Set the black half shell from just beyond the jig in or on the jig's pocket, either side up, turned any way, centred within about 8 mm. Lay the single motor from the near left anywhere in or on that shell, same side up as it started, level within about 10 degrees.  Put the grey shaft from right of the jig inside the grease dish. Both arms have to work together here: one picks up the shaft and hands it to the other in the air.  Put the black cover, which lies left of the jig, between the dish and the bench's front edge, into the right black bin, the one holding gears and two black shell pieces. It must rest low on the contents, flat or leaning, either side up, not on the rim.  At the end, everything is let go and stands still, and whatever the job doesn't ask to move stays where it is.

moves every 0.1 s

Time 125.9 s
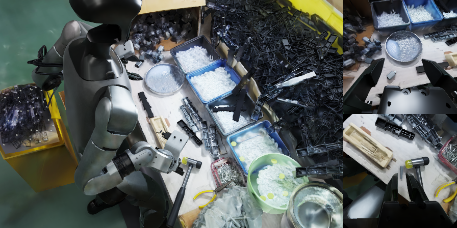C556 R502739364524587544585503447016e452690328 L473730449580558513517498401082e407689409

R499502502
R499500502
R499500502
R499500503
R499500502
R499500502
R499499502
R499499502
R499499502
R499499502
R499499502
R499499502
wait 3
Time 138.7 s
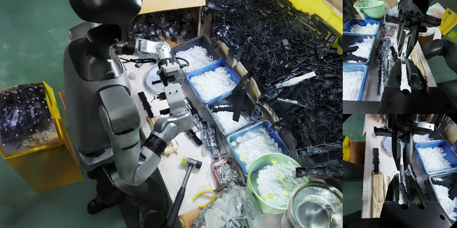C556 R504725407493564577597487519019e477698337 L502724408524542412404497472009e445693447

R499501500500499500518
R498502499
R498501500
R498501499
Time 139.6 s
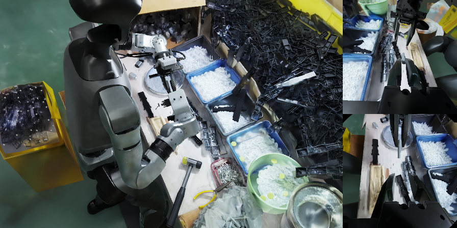C556 R507728401490568573596487526029e480696334 L500724416528545415405498468009e442691449

R511509483490489502500 L490508534504489502492
R511509484490490501500 L490510534504489503492
R510509482489490502500 L491511534504488503492
R511509482488489502500 L491512536505487503492
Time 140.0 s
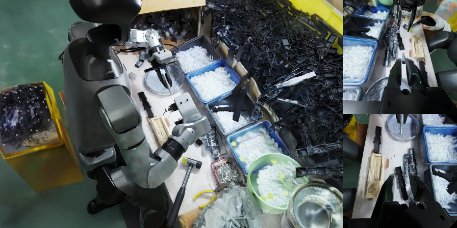C556 R511730396482576563592490539029e488694334 L497727427536550421410496457009e438689450

R511509483489489502500 L490513535505488503492
R509511483489489502500 L490513536506487503492
R510512482488489502500e525485500 L489514538506487503492
R511510483489490501500e524484500 L488514536506488504492
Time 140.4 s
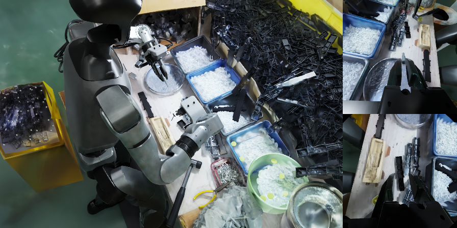C556 R516733391474583549586496552029e495690335 L494731438545556430417497444009e434687451

R507516485491492502500 L491515530505490503492
R504521490494495503500 L491516524504492503492
R505521491495496502500 L491516521503493503492
R505517492496497501500 L493513517503494502492
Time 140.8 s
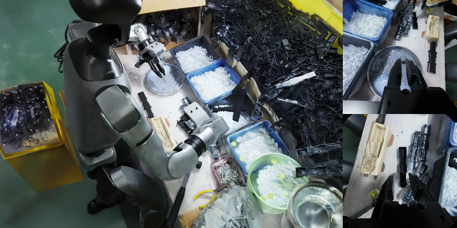C556 R517739388469586542582501557029e499688337 L492735445549559436422497438009e434688451

R504510494497498500500 L495512512502496501492
R504504496 L496511507
R504501497e506494498 L496511505
R504500498e506494498 L495510504
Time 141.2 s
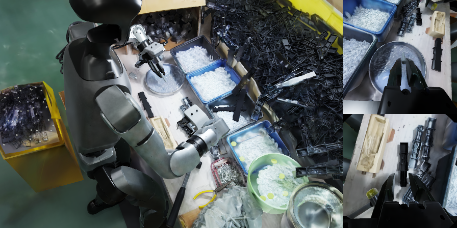C556 R518742387469587539581502559029e500688337 L492739448552559439424499435009e436689450

R502499498 L495510503
L495509503
R503498498 L495509503501499503492
R503498498 L495509503
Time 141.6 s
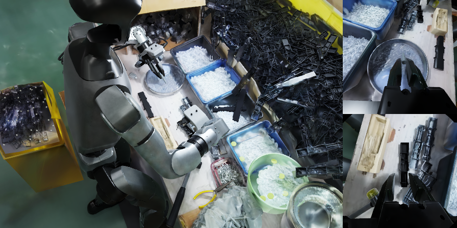C556 R517742387468586539580503559029e501687337 L492741448552560439424499435009e438690450

R504498498 L496507502
R504498498 L496506502
R504498498 L496504501
R504498498 L496503501
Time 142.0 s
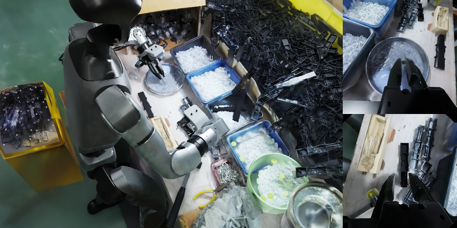C556 R517742387469586539580502559029e501687337 L491742448551560439424498434009e438690450

R504498498 L496503501
R504498498 L496503501
R503499498 L496503501
R502499498 L496503501
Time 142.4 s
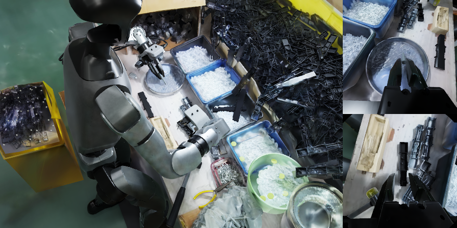C556 R518742387469587539581502559029e501687337 L491742448551560439424498435009e438690450

L496503501
L496503501
L496503501
L496503501
L496503501
L496503501
L496502501
L497502501
L498501501
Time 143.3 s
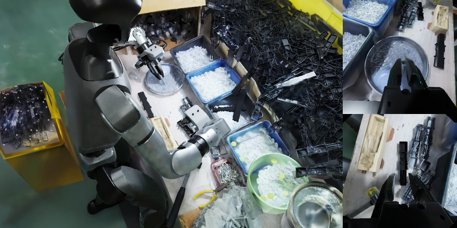C556 R518741387469587539581502559029e501687337 L491742448551561439424498435009e438690450

hold
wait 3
R501507502 L499501501500500500519
R502514504500501500500 L499501500500500500519
R501517504 L499500501500500500515
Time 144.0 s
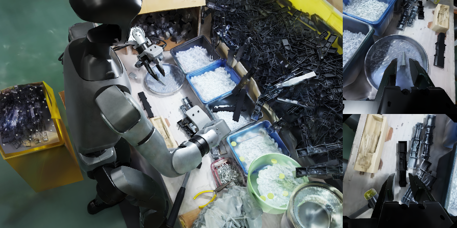C556 R518744388469586540582503558029e502687338 L490742449551561440425497434026e437690450

R501515502 L501499499
R501510501 L496486502501500500500
R501507501 L490472506502499502500
R500505500 L494473506
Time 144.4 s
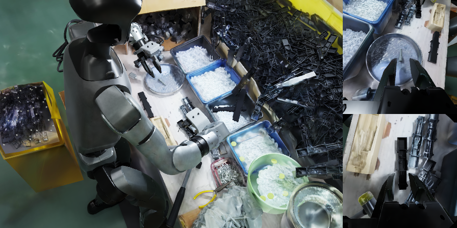C556 R519747388469586540582503557029e502688340 L487738450549565441425496434027e432686451

R500503501 L494479503503497502500
L486487504506496505500
L475491507510495509500
L476495507511494509500
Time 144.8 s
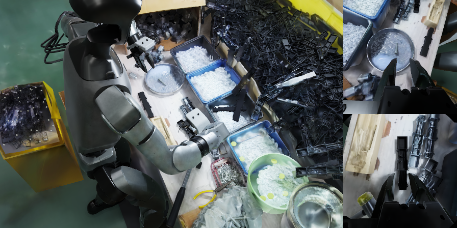C556 R519747388469586540582503557029e502688340 L480735452545572447427495432027e425680453

R500501501500499499471 L474498507512493510500
R500501501500499499471 L473499508513492511500
R500500500500500500480 L474500509513493510500
R500500500499500500480 L476501509513493510500
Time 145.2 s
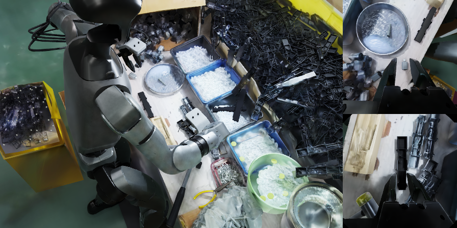C556 R519747388469586540582503558021e502688341 L467736454535587464434495425027e417670453

R500500500499500500480 L481510508511494508500
L486517507509496506500
L490517505505497504500
R500493500 L492510503503498503500
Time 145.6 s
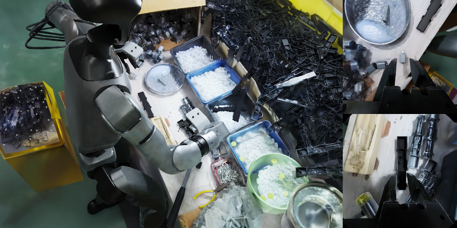C556 R519747388469586540582503557021e502688341 L463740455531591473438498422027e416668453

R500488500 L495504503
R500484500 L498502502
R500486500 L498501501
R500488500 L498501501
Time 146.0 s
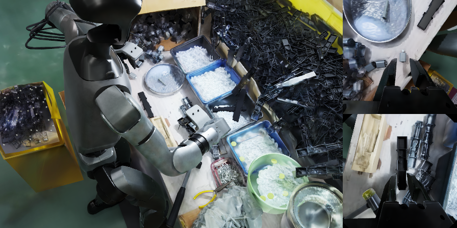C556 R519743388470587538581502558021e502687339 L463741456530592474438498421027e416669453

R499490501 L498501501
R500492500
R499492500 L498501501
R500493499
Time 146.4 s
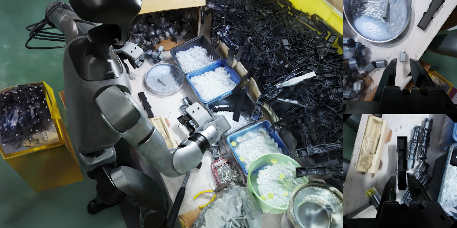C556 R519740388470587538581503558014e502687338 L463741456530592474438498421027e416669453

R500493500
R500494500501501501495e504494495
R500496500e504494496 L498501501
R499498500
